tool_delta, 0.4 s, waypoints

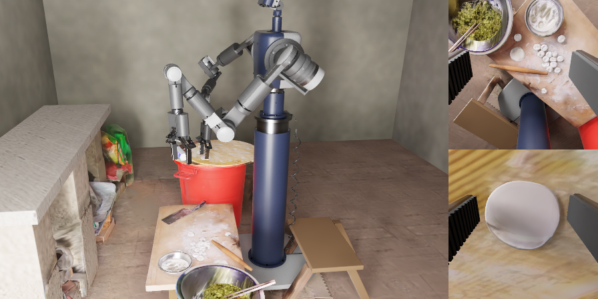R -117 821 2135, -8 100 -4, -42 0 91, 69. L -161 563 1405, 5 100 -2, -71 5 70, 74. Camera 1084, 0 34 94, 100 0 0

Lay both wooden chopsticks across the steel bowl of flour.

R506518425500500500505 L487443593501500517500
